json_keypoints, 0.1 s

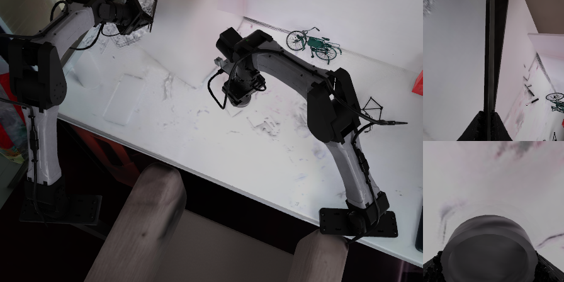R 353 -83 47, 4 3 -100, 67 -74 0, 63. L 562 208 126, 45 -58 -68, 24 -66 72, 7. Camera -191 -27 973, 39 3 -92, 5 -100 -1
{"right": {"points": [347.8, -87.0, 166.7, 324.7, -52.2, 46.8, 380.3, -113.8, 46.9]}, "left": {"points": [507.3, 277.1, 208.0, 565.1, 199.1, 136.2, 558.5, 217.0, 116.7]}}

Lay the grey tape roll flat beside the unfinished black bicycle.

{"right": {"points": [344.9, -88.7, 179.5, 327.4, -58.0, 59.6, 374.3, -110.0, 59.8]}, "left": {"points": [508.6, 276.9, 203.4, 565.0, 201.3, 128.5, 560.0, 214.4, 114.2]}}
